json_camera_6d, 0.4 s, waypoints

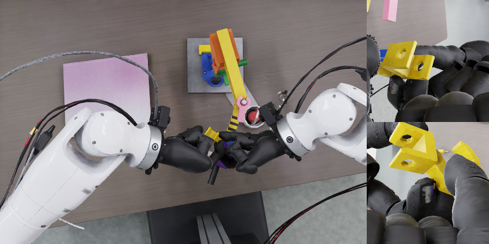R 77 44 816, -52 -25 82, 58 -81 12, 7, tips 18 -133 189, 17 -155 186, -2 -123 118, 10 -123 107, 23 -120 99. L 57 32 793, 44 -42 79, 82 55 -17, 34, tips -26 118 198, -23 161 196, -27 122 117, -12 121 111, 6 120 104. Camera 1167, 0 -8 -100
{"right": {"position": [0.077, 0.044, 0.816], "rotation": [-0.631, -0.533, -0.565, 0.575, -0.809, 0.121], "gripper": 0.007, "thumb": [0.018, -0.133, 0.189], "index": [0.017, -0.155, 0.186], "middle": [-0.002, -0.123, 0.118], "ring": [0.010, -0.123, 0.107], "little": [0.023, -0.120, 0.099]}, "left": {"position": [0.057, 0.032, 0.793], "rotation": [0.363, -0.720, -0.592, 0.820, 0.549, -0.165], "gripper": 0.034, "thumb": [-0.026, 0.118, 0.198], "index": [-0.023, 0.161, 0.196], "middle": [-0.027, 0.122, 0.117], "ring": [-0.012, 0.121, 0.111], "little": [0.006, 0.120, 0.104]}}

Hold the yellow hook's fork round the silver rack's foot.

{"right": {"position": [0.077, 0.044, 0.815], "rotation": [-0.630, -0.533, -0.565, 0.576, -0.809, 0.121], "gripper": 0.000, "thumb": [0.018, -0.133, 0.189], "index": [0.017, -0.155, 0.186], "middle": [-0.003, -0.123, 0.118], "ring": [0.010, -0.123, 0.107], "little": [0.024, -0.120, 0.099]}, "left": {"position": [0.042, 0.045, 0.766], "rotation": [0.363, -0.719, -0.593, 0.819, 0.549, -0.165], "gripper": 0.037, "thumb": [-0.026, 0.118, 0.198], "index": [-0.022, 0.161, 0.196], "middle": [-0.027, 0.122, 0.116], "ring": [-0.012, 0.121, 0.111], "little": [0.006, 0.120, 0.104]}}
